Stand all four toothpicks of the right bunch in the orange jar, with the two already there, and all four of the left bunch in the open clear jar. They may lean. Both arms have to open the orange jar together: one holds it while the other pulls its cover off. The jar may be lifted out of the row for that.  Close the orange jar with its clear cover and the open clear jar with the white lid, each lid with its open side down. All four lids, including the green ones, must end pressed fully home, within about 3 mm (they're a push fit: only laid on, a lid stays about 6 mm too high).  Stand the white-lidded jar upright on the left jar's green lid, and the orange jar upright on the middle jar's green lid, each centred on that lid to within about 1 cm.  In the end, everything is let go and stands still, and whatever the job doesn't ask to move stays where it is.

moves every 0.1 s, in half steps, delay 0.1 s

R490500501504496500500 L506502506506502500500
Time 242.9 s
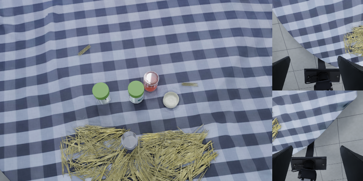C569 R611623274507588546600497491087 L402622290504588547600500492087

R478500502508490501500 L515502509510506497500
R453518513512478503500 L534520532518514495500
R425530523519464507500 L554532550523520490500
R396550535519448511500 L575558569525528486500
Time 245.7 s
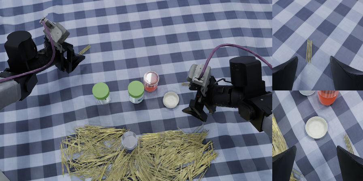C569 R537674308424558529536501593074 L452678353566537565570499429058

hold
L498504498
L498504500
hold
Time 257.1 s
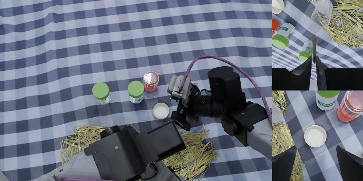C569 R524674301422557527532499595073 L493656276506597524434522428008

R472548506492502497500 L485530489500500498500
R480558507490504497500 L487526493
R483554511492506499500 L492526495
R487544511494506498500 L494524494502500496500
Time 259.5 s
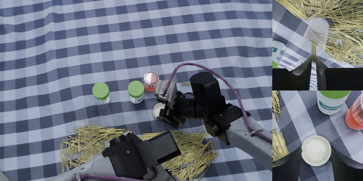C569 R517686302423558526532501595049 L494675275506597524433522429010

R500498502500500500505 L500500500500500500506
hold
hold
hold
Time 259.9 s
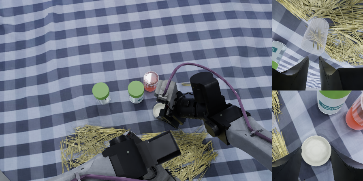C569 R517686302423558526532501595049 L494675275506597524433522429019

R500486502502500500500 L500488500
R500472502504500502500 L500476500
R502460502506500502500 L500440500502500494500
R504446502506500504500 L508404503503498486500
R508424499504500504500 L515382513501490460540
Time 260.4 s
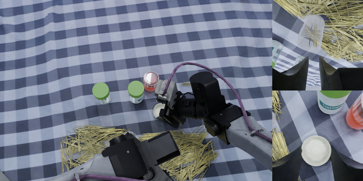C569 R518686302423559525532502595049 L492673274502597522433518428019

R510402501505500508500 L517374519500482438540
R499386510487508521500 L511384521495474420535
R489378515470516532500 L499408520486468419514
R477378510449522544500 L493438511479468421508
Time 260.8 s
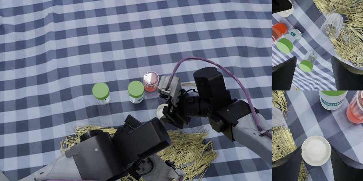C569 R520680301424561521535511593049 L496657279531591528449540424067

R468386500437526548500 L494452506475470422500
R466396494425526553500 L494452502473472422500
R465410490417526552500 L496446502472474420500
R467416490413526552500 L498446502472474420500
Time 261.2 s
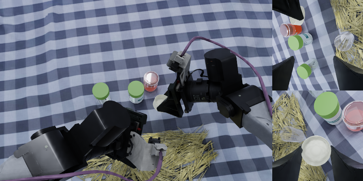C569 R516665303415549518542545579049 L496650284562572531484550415071

R467408490413526552500 L496450500470474420500
R469402488411526554500 L496454502469474422500
R473402486407524552500 L494458504469474422500
R481416479399524549500 L494462506467474422500
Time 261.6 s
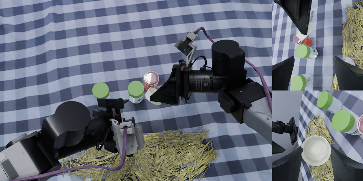C569 R510652305406530517534579551049 L497643287583540539520543412071

R482424477395522547500 L491468511465472424500
R485424479395522547500 L491468515465472424500
R485422481397522545500 L487466521467468424500
R485432485406520538500 L486466527469466424500
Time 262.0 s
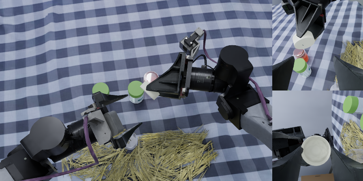C569 R507641305403512519514599509049 L499636289588506548546519413071

R483434489420518534500 L486474533467466426500
R487442493444516526500 L488490531468470438500
R494452496461514521500 L492494527470474446500
R500460496479510513500 L492494523477478461500
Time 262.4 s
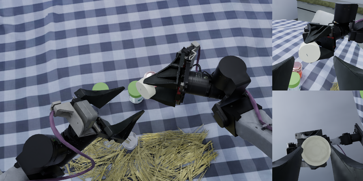C569 R505637304403507523499595470049 L498629293576478561561489421071

R500464494491508509500 L491498519482482473500
R501468490498504506500 L493500515489488485500
R501468488502504504500 L495500508493494492500
R501470486506502504500 L496502506
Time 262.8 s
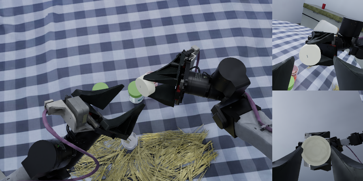C569 R504636305403506525496592461049 L497628295567473569564474428071

R501470486506502504500
R499470488506502504500
R499476492506502502500
R502488496
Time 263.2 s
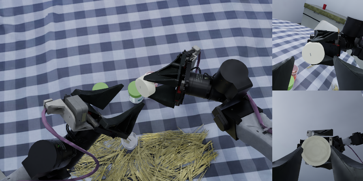C569 R504633304404504526494592462049 L497628296566473570564472429071

hold
R500506500
R500504500
hold
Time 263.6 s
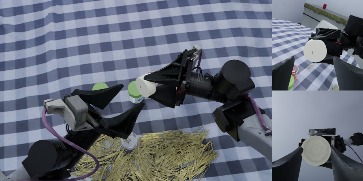C569 R504632304404504527494593463049 L497628296566473570564472429071

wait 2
L511494507
L519492513
L530490522
L536484528
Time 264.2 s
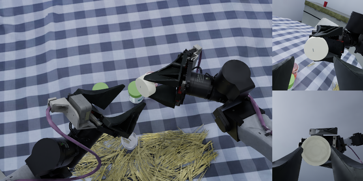C569 R504632304404504527494593464049 L498630297566475571565472429071

L532482524506498496500
L525484520504498496500
L517478511506498494500
L510472505506500494500
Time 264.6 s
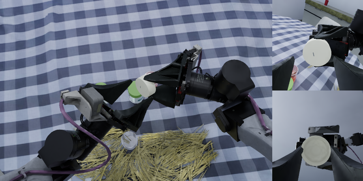C569 R504632304404504527494593464049 L502632301566476571565472430071

L508472501506500494500
L508472501506500496500
L508472501506500496495
L508474501506500496495
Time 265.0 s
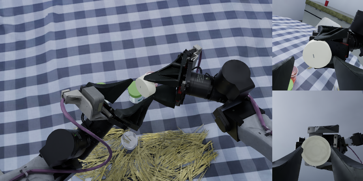C569 R504632304404504527494593464049 L503631301566476571565472430071

L506482500504500496490
L504492498504500498490
L502496500502500500490
L500498500502500500490
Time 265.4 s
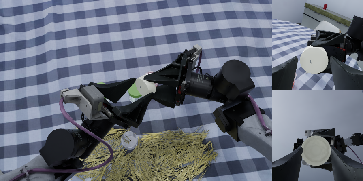C569 R504632304404504527494593464049 L504629301565473571565472429058

L500498500500500500490
L500500500500500500490
L500500500500500500490
L500500500500500500495
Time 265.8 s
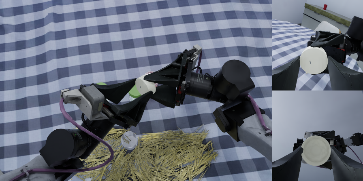C569 R504632304404504527494593464049 L504628301565473571565472429049

R500500500500500500521 L500500500500500500495
R500500500500500500521 L500500500500500500495
R500500500500500500514 L500500500500500500505
hold
